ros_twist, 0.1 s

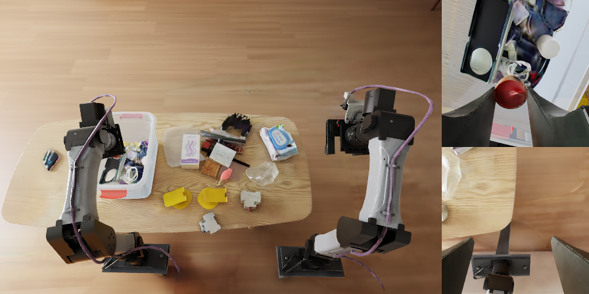R 278 -361 302, 45 -1 -89, -1 -100 0, 87. L 300 383 231, 50 19 -84, 32 -95 -3, 35. Camera -129 11 961, 53 1 -85, 2 -100 0

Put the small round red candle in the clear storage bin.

right_twist: {linear: {x: 0.000, y: 0.000, z: 0.000}, angular: {x: 0.00, y: 0.00, z: 0.00}}
right_gripper: {position: 0.087}
left_twist: {linear: {x: -0.024, y: 0.058, z: -0.066}, angular: {x: -0.01, y: 0.05, z: 0.09}}
left_gripper: {position: 0.000}
